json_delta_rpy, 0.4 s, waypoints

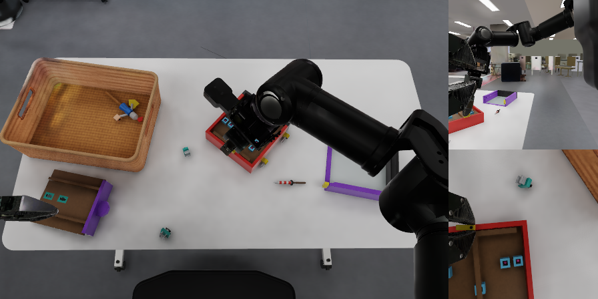R 493 -31 67, 18 19 -97, 71 -70 0, 8. L 267 297 289, 7 -99 -14, -3 14 -99, 18. Camera 146 -6 872, 39 -1 -92, 2 -100 2

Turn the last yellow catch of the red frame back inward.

{"right": {"position": {"x": -1.0, "y": -0.1, "z": -1.8}, "rotation": {"roll": -0.1, "pitch": 0.0, "yaw": 2.8}, "grip": 0.00}, "left": {"position": {"x": -0.2, "y": -0.3, "z": 0.0}, "rotation": {"roll": 0.1, "pitch": 0.0, "yaw": 0.0}, "grip": 0.20}}
